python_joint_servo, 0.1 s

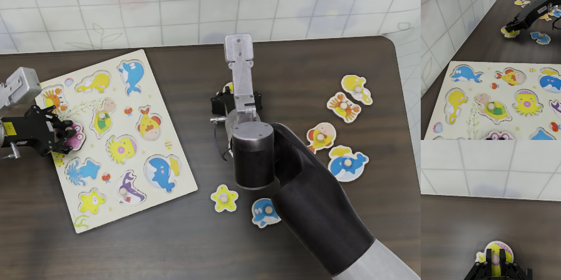R joints 29 5 -38 -76 53 40 -48, 574 -53 30, 71 2 -71, 2 -100 0, 11. L joints -49 42 55 -47 -23 1 -64, 528 250 29, 25 -67 -70, -94 -35 0, 11. Camera 163 23 978, 32 -3 -95, -8 -100 0
right.servo_j([0.503, 0.095, -0.667, -1.325, 0.918, 0.695, -0.845])
right.gripper.move(0.011)
left.servo_j([-0.851, 0.726, 0.964, -0.821, -0.398, 0.023, -1.114])
left.gripper.move(0.011)

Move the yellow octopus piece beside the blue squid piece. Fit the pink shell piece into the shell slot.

right.servo_j([0.511, 0.109, -0.697, -1.314, 0.950, 0.670, -0.850])
right.gripper.move(0.001)
left.servo_j([-0.853, 0.714, 0.966, -0.799, -0.395, 0.009, -1.113])
left.gripper.move(0.000)
